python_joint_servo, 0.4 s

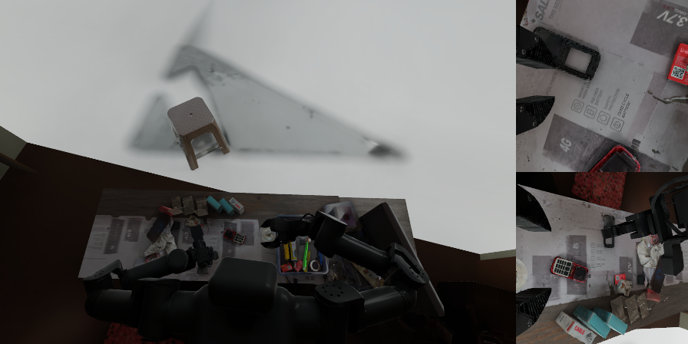R joints -35 -67 56 -141 -36 44 34, 271 -52 242, -2 67 -74, 100 2 -1, 65. L joints -5 63 -56 -129 120 4 73, 180 202 60, 0 0 -100, 38 -92 0, 33. Camera 72 -33 1373, 40 2 -92, 4 -100 0
right.servo_j([-0.619, -1.165, 0.976, -2.467, -0.626, 0.770, 0.597])
right.gripper.move(0.065)
left.servo_j([-0.085, 1.101, -0.979, -2.247, 2.088, 0.073, 1.274])
left.gripper.move(0.033)

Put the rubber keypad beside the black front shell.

right.gripper.move(0.066)
left.servo_j([-0.098, 0.859, -0.950, -2.164, 2.069, -0.189, 1.428])
left.gripper.move(0.032)
